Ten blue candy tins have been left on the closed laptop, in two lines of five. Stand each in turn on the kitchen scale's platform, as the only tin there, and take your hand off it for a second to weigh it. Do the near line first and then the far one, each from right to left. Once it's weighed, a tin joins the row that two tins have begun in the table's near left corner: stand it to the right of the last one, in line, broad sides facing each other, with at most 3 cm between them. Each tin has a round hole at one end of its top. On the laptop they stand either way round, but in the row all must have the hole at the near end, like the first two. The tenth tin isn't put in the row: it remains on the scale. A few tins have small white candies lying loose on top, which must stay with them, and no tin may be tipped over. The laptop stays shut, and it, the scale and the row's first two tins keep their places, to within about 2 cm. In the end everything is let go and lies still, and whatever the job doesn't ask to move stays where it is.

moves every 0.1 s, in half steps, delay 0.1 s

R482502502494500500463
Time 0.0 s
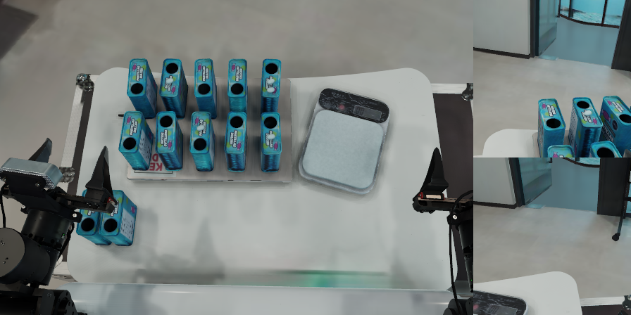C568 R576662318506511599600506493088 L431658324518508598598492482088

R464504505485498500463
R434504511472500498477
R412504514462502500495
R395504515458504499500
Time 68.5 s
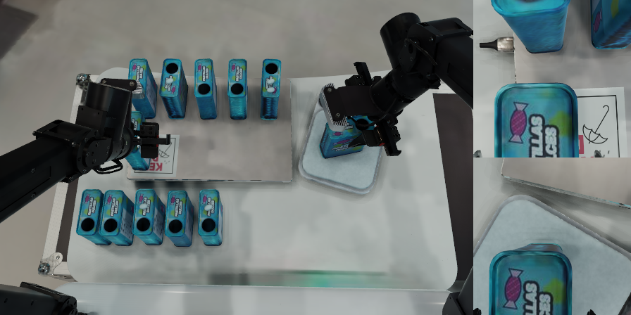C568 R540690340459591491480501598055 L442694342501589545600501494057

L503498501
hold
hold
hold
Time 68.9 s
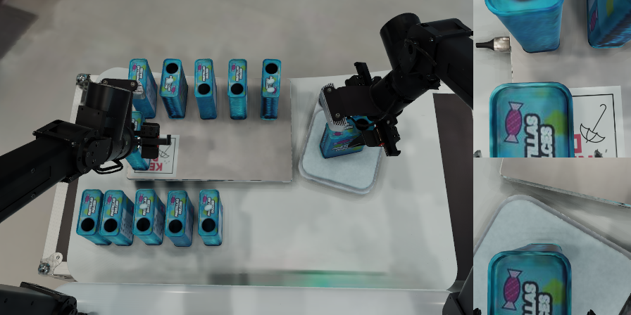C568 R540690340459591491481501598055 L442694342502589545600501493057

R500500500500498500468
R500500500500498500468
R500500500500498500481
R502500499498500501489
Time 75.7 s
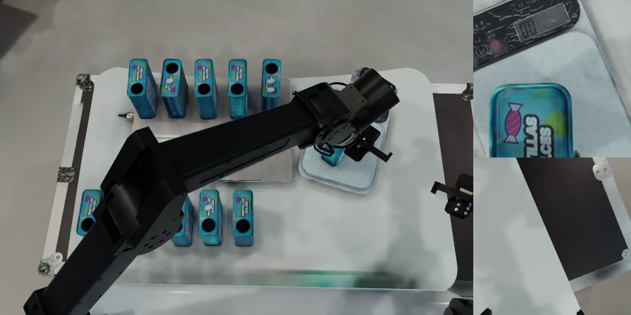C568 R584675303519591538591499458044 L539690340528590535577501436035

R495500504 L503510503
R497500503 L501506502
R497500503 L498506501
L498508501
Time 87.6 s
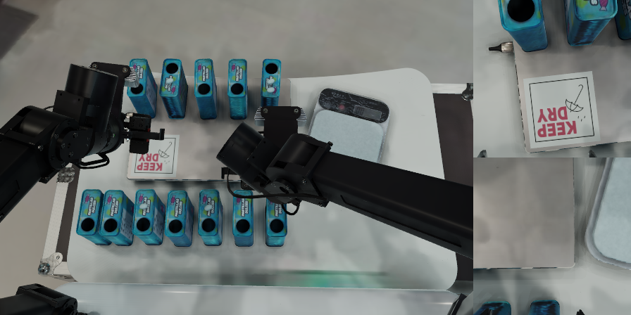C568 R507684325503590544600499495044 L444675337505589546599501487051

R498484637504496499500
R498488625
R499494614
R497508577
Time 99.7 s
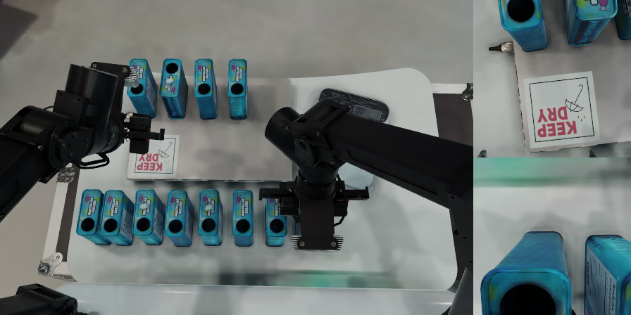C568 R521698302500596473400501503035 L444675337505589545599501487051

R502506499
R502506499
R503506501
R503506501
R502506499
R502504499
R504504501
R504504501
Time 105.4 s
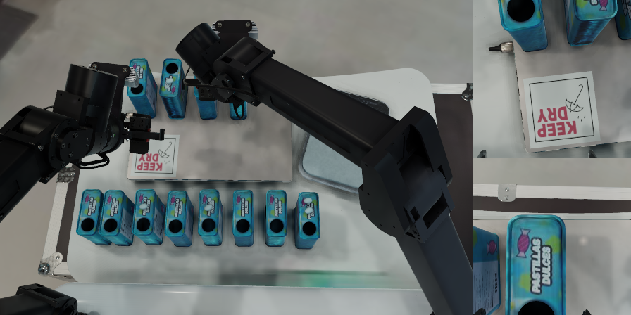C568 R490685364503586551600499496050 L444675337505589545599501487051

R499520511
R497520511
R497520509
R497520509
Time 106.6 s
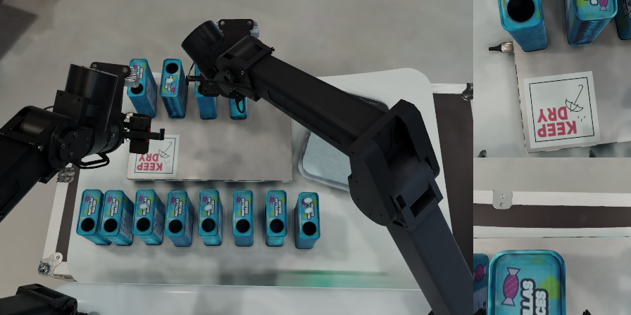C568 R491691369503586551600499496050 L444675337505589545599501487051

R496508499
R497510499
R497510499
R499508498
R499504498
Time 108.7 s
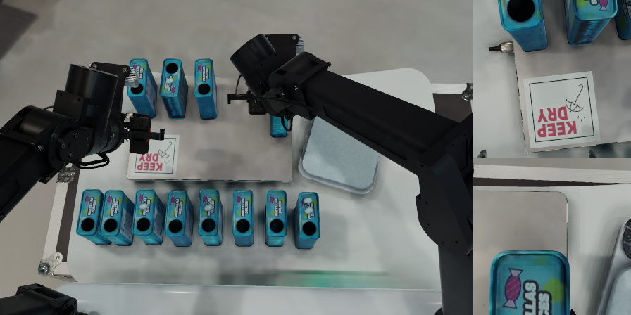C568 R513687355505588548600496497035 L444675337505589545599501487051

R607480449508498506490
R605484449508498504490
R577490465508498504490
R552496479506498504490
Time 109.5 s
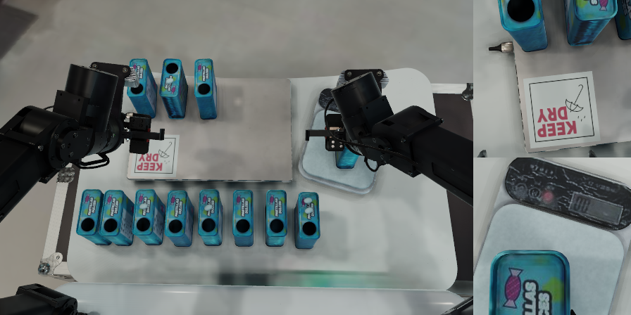C568 R541688340503587549600498497035 L444675337505589545599501487051

R494514508
R495512510
R496510508
R499508503
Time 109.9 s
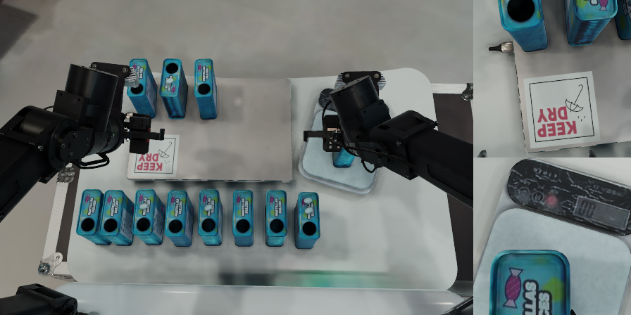C568 R540690341502586551600499497035 L444675337505589545599501487051

R499508498
R499508498
R499508498
R499508498
R499508498
R499508498
R499508498498500501540
R499508498498500501540
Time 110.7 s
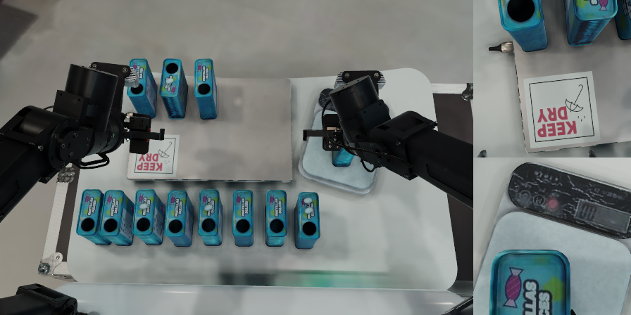C568 R540691341502586551600499497045 L444675337505589545599501487051

R500502500500500500540
R499496503503500501521
R499496503503500501508
R499496503
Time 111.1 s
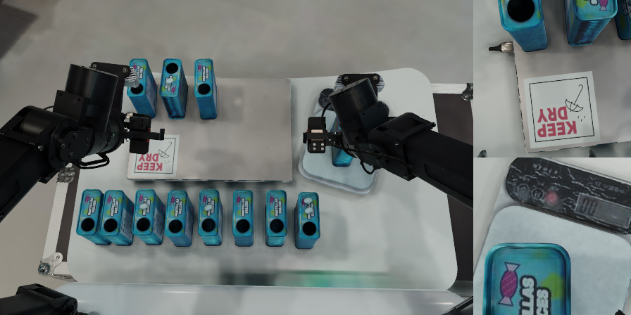C568 R540691341502586551600499497085 L444675337505589545599501487051

hold
hold
hold
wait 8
R500500500500500500460
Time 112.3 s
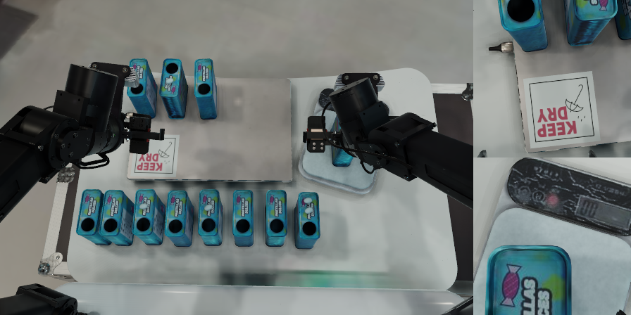C568 R540691341502586551600499497086 L444675337505589545599501487051

R500500500500500500460
R500500500500500500460
R500500500500500500470
R500500500500500500483
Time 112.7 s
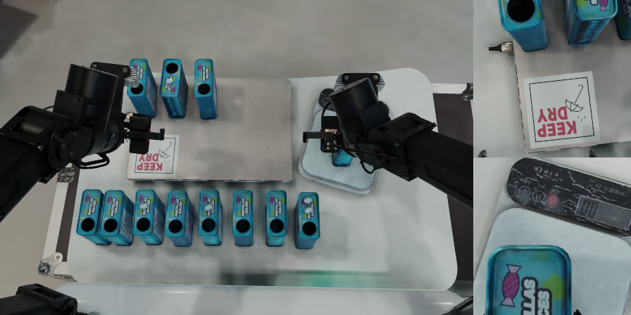C568 R540691341502586551600499497038 L444675337505589545599501487051

R500500500500500500489
R500500500500500500489
R500500500500500500489
R501484497 L516502512500498500500
R501468496 L530504522
R507464468 L558502544502494499500
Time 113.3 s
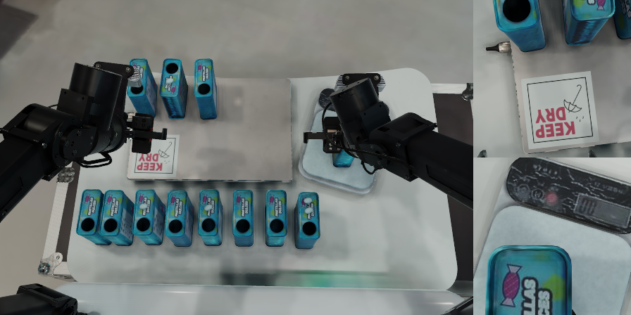C568 R540690340502586551600499498035 L446676338505589544599502487051

R509468444 L577502561504490499500
R514488405 L590506572504488499500
R514502380 L592508576504486499500
R491508375 L582510570502486499500
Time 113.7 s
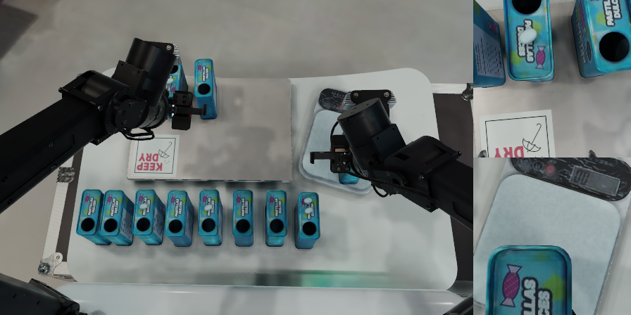C568 R541685327500586551600500500035 L461678349503589545600501490051

R473508383 L570510559502488499500
R472522414502506499490 L538516540501490502500
R485536442501508497490 L515520527501494502500
R496548476503508497490 L500512515
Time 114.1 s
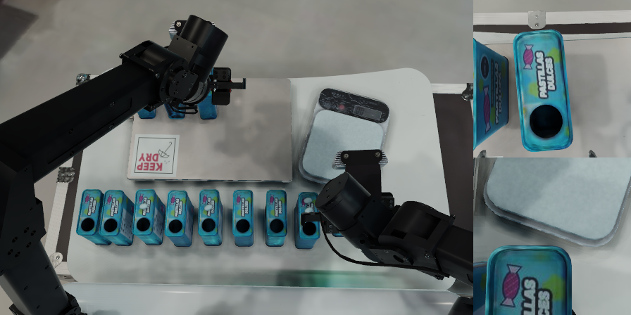C568 R536689306500587550600500501035 L474682359502589545600501495051

R499552498504506499490 L499500511
R501538508506506500490 L499492509
R499522511506504500490 L498494507
R499516511506502500490 L497496505
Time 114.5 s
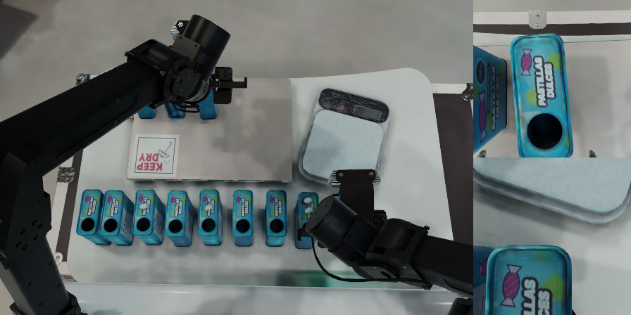C568 R536698303501587549600499499035 L474683360501589545600501496051

R502518508 L497496505
R502512506 L499496504
R504510499
R506510494
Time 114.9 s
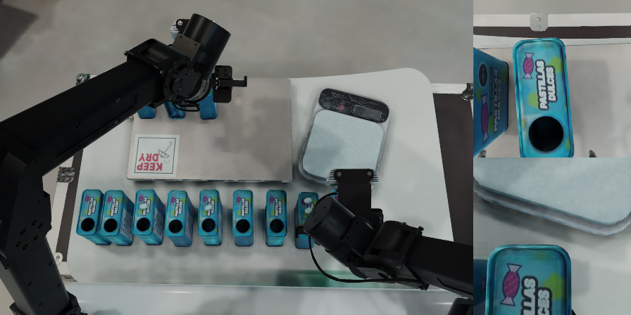C568 R535699305501585553600500498035 L474682361501589545600501496051

R506510494
R506510494
R506510494
R506510492
R506510492
R506510494 L501506502
R506510494 L502510506500496500500
R506510494 L505512509
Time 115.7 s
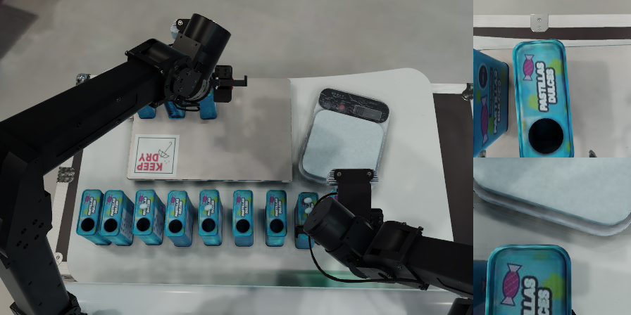C568 R535699305501585553600500498035 L474683361500589546600501497051

R506510492 L503512510500494500500
R506510492 L503510510500494500500
R506510494 L502508508
R506510494 L502510508
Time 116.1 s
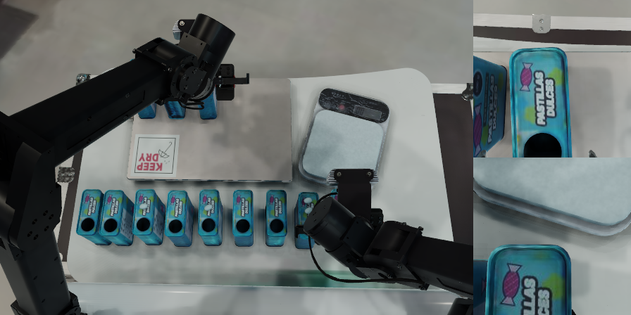C568 R535699305501585553600500498035 L475685363498589545600502500051

R506510494 L501512508
R506510492 L501512508
R504510492 L501512508
R506510494 L501510510
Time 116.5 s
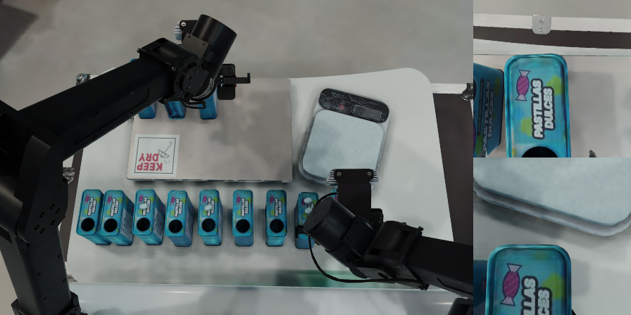C568 R535699305501585553600500498035 L475688364498589545600502501051

R506510494 L501512510
R506510494 L501512508
R506510492 L502512508
R506510492 L502512508
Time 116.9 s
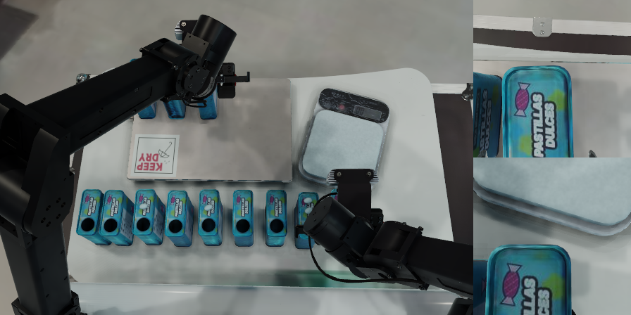C568 R535699305501585553600500498035 L475690366498589545600502502051

R506510494 L502512508
R506510494 L502512508
R506510494 L503512510
R506510492 L502510508
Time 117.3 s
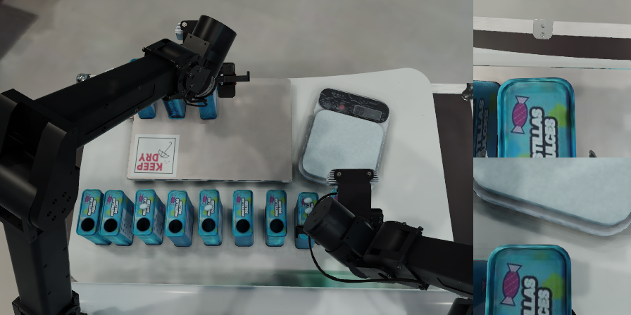C568 R535699305501585553600500498035 L474692368497589546600502502051

R506510492 L503506503
R506510494 L504502499
R506510494 L506500498
R506510494 L506500498
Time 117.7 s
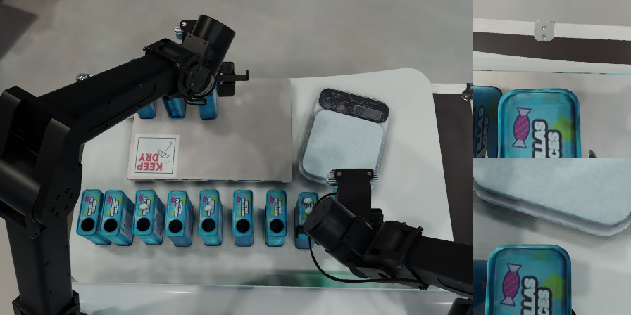C568 R535699305501585553600500498035 L474693369497589546600502503051

R506510492 L504500499
R506510492 L503502497
R506510494 L503502497
R506510494
R506510494
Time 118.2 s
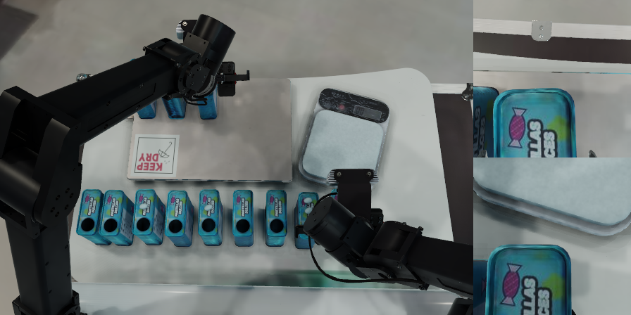C568 R535699305501585553600500498035 L474693369498589546600501502051

R506510492
R506510492495500497514 L499500498500498500472
R506510494495500497509 L499500498500498500472
R506508494497500497505 L499502498500498500485
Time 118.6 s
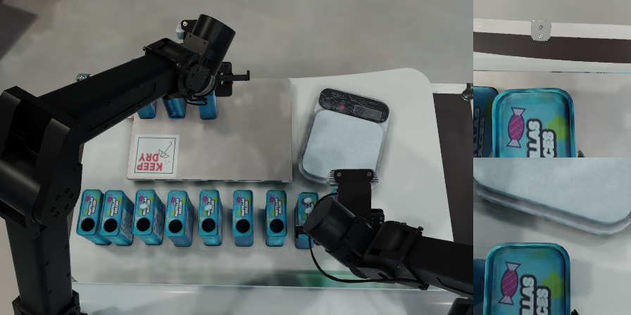C568 R535700304501585552600500498044 L475693369498589546600501501035

R503502497 L499500498500500500489
R502502499 L500500500500500500489
L500500500500500500489
R500480500 L501486497
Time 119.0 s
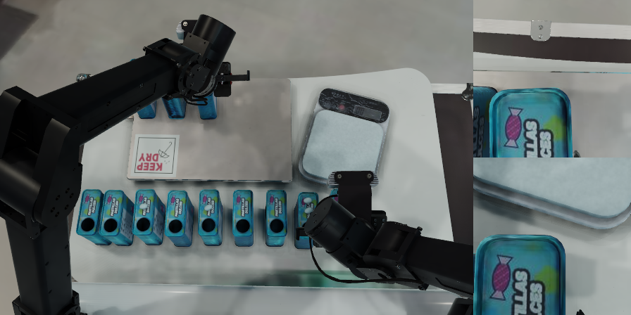C568 R535701304502586552600499499044 L475693369498589546600501501035

R501458502 L503470497
R501422502 L533462485500510500490
R502400499 L562456478502520499490
R506406498 L600460466504530499490
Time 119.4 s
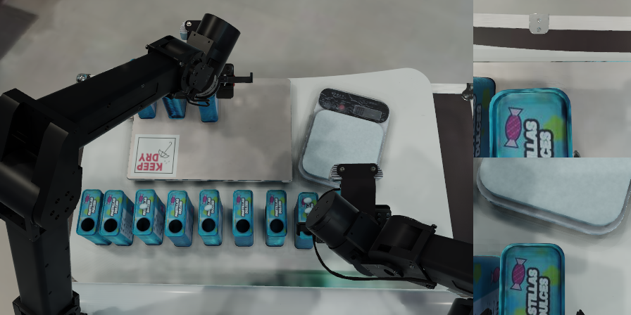C568 R535690304500585552600500499044 L478691366499590544600502498035

R511426496 L620468455503536497490
R536456495496508495500 L629476450503540497490
R556472497497514497500 L626486449502542499490
R589486496493522498500 L624486449502542499490
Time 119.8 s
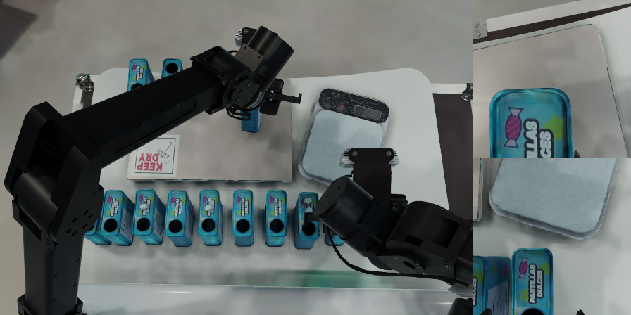C568 R538677304503586551600499495044 L501686357510589544597501474035

R612492495492526501500 L627484451502540499490
R628498492489526499500 L627484451502540499490
R628500492490526501500 L624486449500540500490
R620500495490522501500 L602490457500534500490
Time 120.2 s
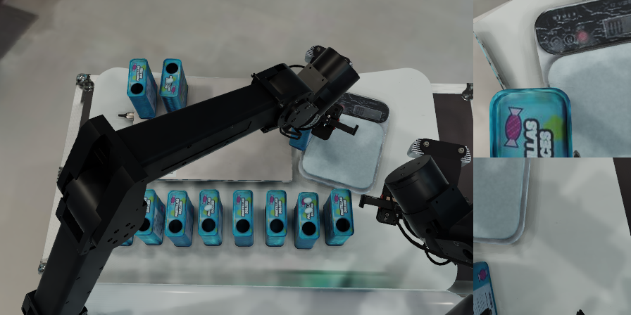C568 R564675304514588545596500471044 L529685345522590539585502447035

R612500495490520501500 L581494465501528497490
R581500497492512502500 L546500485502516499490
R554498499496504501500 L520506498502508499490
R523496505 L506508504
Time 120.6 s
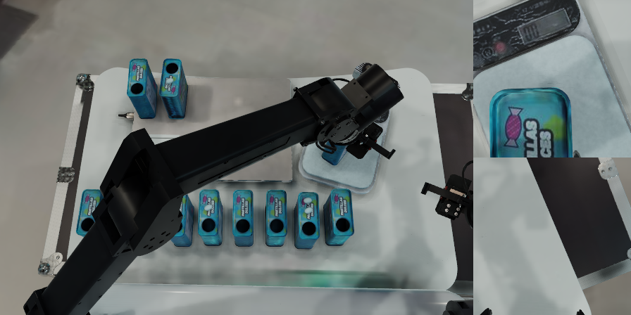C568 R581676302519591538591499458044 L539687340527590535578502437035

R505494509 L504508507
R498494507 L507510508
R498494507 L507510508
R498496507 L506508506
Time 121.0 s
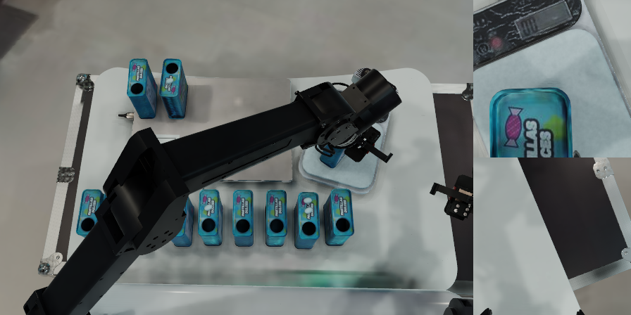C568 R583676302519591537591498458044 L539690340526590535577502436035

R498496507 L506510506
R497496505 L501508504
R499498503 L499506503
L498506501
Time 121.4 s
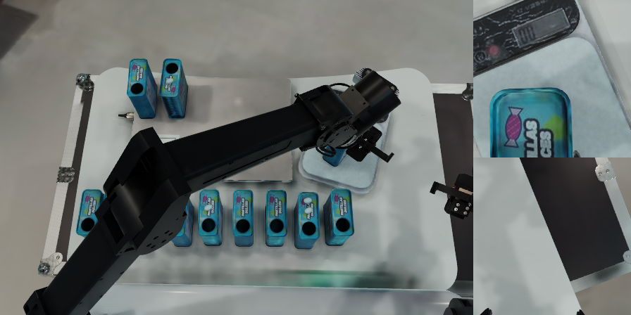C568 R583675303518591538591499459044 L540690341528589536577501436035

L498506501
L498506501
L498506501
L498506501
L498506501
R500500500498500501511 L498506501498500501517
R500500500498500501511 L498506501498500501517
R500500500500500500507 L498504501498500501512
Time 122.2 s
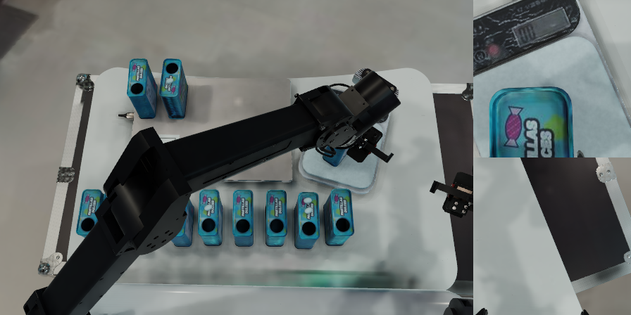C568 R583675303518591538591499459051 L540691341528589536577502436044

hold
L502496499
L503496501
L501496502
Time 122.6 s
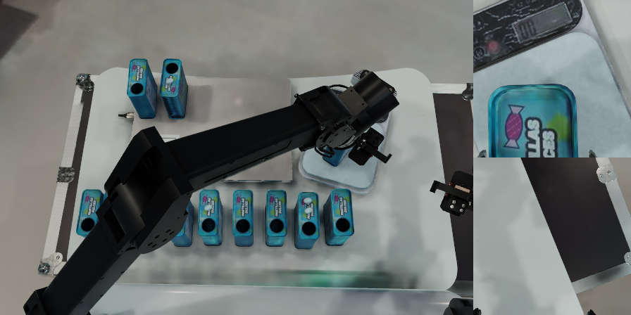C568 R583675303518590539591499459055 L539692341527589535577501436051

L496478493
L487460485
L476424472
L473398462
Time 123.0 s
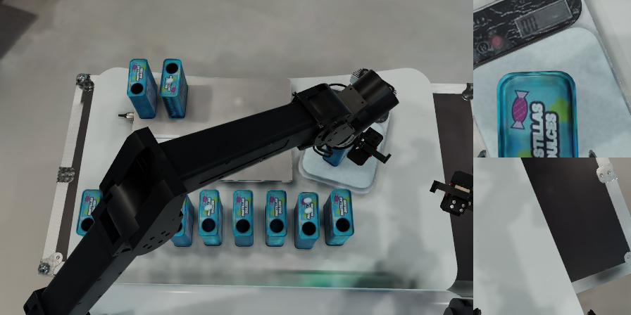C568 R583675303518590539591499459055 L538688339527590535577502436051

R480502511500504500500 L469416470
R463502522500506500500 L465444482502494499500
R431500546503514501500 L431478508501484502500
R406498566504522501500 L406490526501476502500
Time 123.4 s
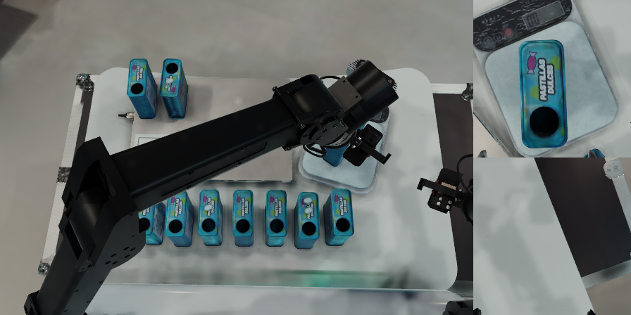C568 R577676306518591536592498460055 L532674334528589535577501436051

R390500575506528500500 L383498546504468499500
R389500578506530500500 L372502554506464498500
R389500578506530500500 L370504554506462498500
R389502578506528500500 L373506556506462498500
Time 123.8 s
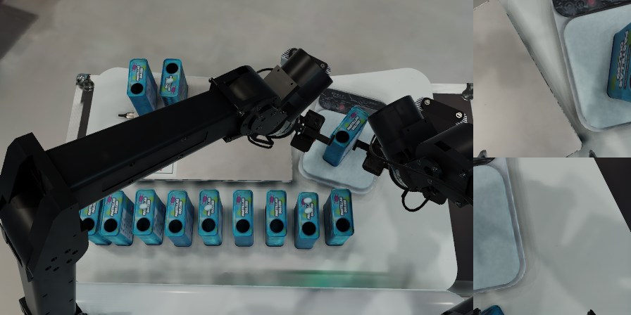C568 R555677320522591534586498450055 L508675341519590539588502453051

R404506567504526499500 L372508554503464497500
R420506557504522499500 L370510554504464499500
R460512538501514497500 L370510554504464499500
R489516525501508497500 L372512554504464499500
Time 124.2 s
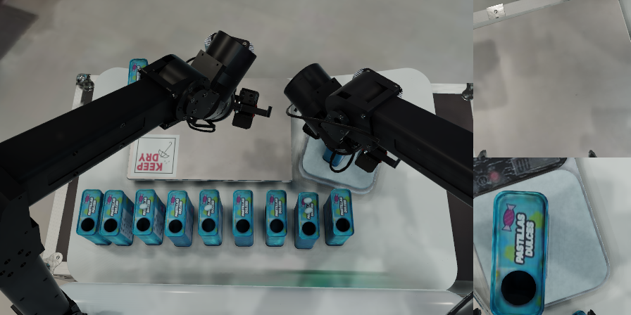C568 R536679333526591532579499439055 L482678350509590543597502475051

R504510511501506497500 L387512547503470497500
R502500508 L403514544503474497500
R503494503 L442518535503484497500
R503494503 L473520528504492499500
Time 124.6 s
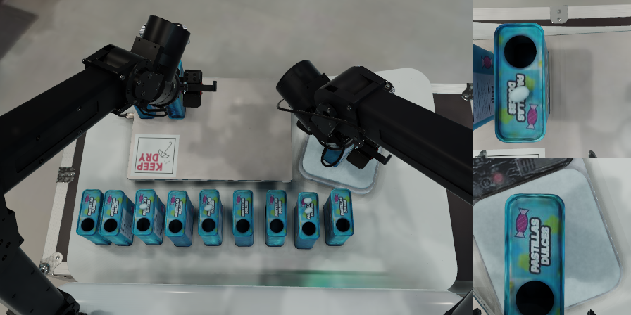C568 R535682335527591531578498437055 L459681360500589545600501497051

R503496503 L496516514
R503496501 L500508506
hold
hold
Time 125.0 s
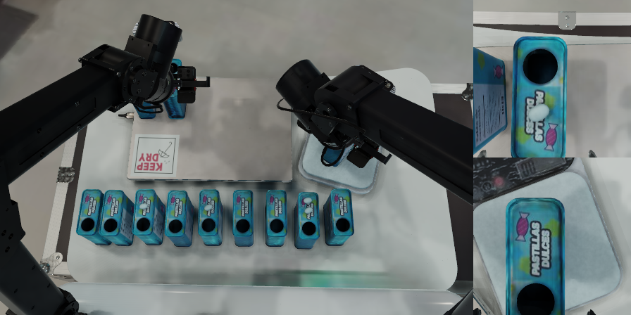C568 R536681335528591532577499436055 L459683361500589545600501497051

hold
R503504501 L500506506500502500500
R504508505 L501510508500504500500
R505510509 L499512511500506500500
R505514509 L502510512502506499500
